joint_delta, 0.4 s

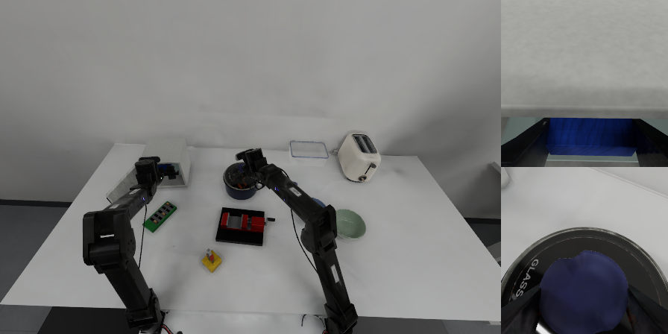R joints 33 132 124 -32 2 -1, 541 37 130, 64 40 -66, 53 -85 0, 60. L joints 12 104 69 9 4 1, 532 393 129, 88 11 -47, 13 -99 0, 58. Camera -80 8 824, 68 -1 -73, 3 -100 3

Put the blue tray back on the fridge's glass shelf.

R500501497501504502470 L498527510509498499489
